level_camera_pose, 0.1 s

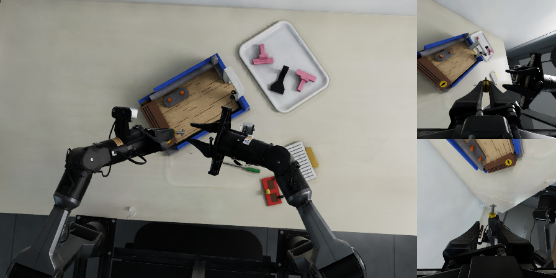R -31 1020 159, -85 42 33, -19 35 -92, 35. L -103 1038 162, 73 59 35, 67 -70 -23, 14. Camera 1315, 0 99 14, 100 0 0
R492755290415542533481535408035 L474760290573559535567430477014

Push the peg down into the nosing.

R506759289424554535499553415035 L475760291568567530573442465000
